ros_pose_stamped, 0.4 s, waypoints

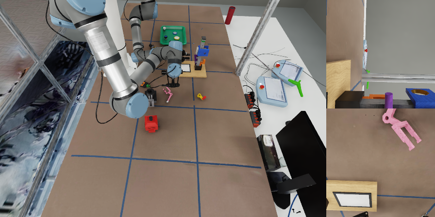R 421 -209 162, -5 70 -71, -100 -9 -3, 76. L 556 42 116, 100 3 0, 0 1 100, 32. Camera 410 -1103 1005, -3 57 -82, 100 6 1
right_pose: {position: {x: 0.4214, y: -0.2087, z: 0.1616}, orientation: {x: -0.687, y: 0.620, z: 0.271, w: 0.263}}
right_gripper: {position: 0.0761}
left_pose: {position: {x: 0.5562, y: 0.0420, z: 0.1162}, orientation: {x: 0.490, y: 0.509, z: 0.505, w: 0.496}}
left_gripper: {position: 0.0318}

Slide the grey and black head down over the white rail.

right_pose: {position: {x: 0.2983, y: -0.3139, z: 0.1259}, orientation: {x: -0.741, y: 0.650, z: 0.125, w: 0.113}}
right_gripper: {position: 0.0776}
left_pose: {position: {x: 0.5562, y: 0.0419, z: 0.1162}, orientation: {x: 0.489, y: 0.509, z: 0.506, w: 0.495}}
left_gripper: {position: 0.0319}
